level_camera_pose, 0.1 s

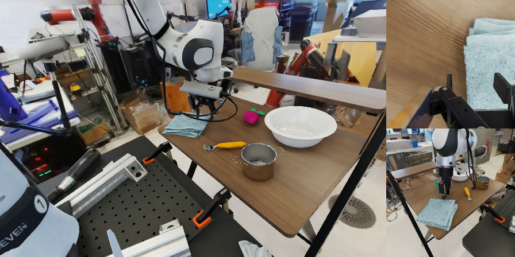R -10 373 662, -16 98 7, -91 -18 38, 57. Camera 425, -8 53 84, 99 15 0
R497593416484598507409482538057

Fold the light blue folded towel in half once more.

R496599416484598506409483538030
